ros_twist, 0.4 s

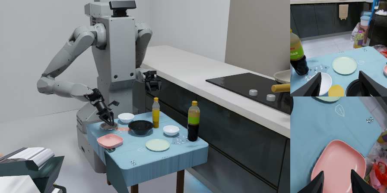R 433 -219 104, 70 22 -68, 63 -65 43, 38. L 398 95 246, 93 -33 -16, -33 -94 0, 54. Camera 1974 -814 875, -83 44 -34, 47 88 0

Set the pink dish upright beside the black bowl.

right_twist: {linear: {x: -0.003, y: 0.060, z: 0.001}, angular: {x: -0.32, y: 0.21, z: 0.73}}
right_gripper: {position: 0.030}
left_twist: {linear: {x: 0.002, y: 0.003, z: 0.000}, angular: {x: 0.01, y: 0.00, z: 0.01}}
left_gripper: {position: 0.054}
